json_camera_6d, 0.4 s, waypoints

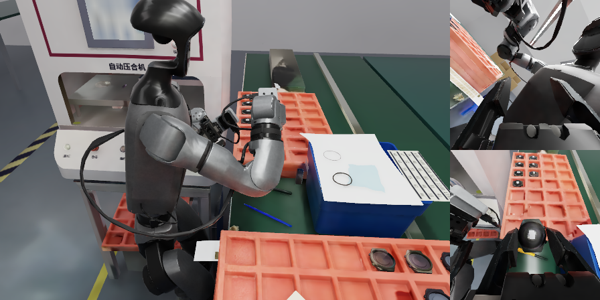R 114 -61 853, 6 10 99, 100 -3 -6, 44. L -30 -41 804, 16 11 -98, -58 -79 -19, 62. Camera 606, 0 -83 -55
{"right": {"position": [0.114, -0.061, 0.853], "rotation": [-0.019, -0.995, 0.098, 0.998, -0.025, -0.057], "gripper": 0.044}, "left": {"position": [-0.030, -0.041, 0.804], "rotation": [0.800, -0.596, 0.060, -0.578, -0.795, -0.185], "gripper": 0.062}}

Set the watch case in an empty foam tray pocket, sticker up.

{"right": {"position": [0.109, -0.050, 0.873], "rotation": [-0.004, -0.994, 0.110, 0.998, -0.012, -0.069], "gripper": 0.028}, "left": {"position": [-0.040, -0.038, 0.814], "rotation": [0.801, -0.594, 0.081, -0.567, -0.794, -0.219], "gripper": 0.062}}
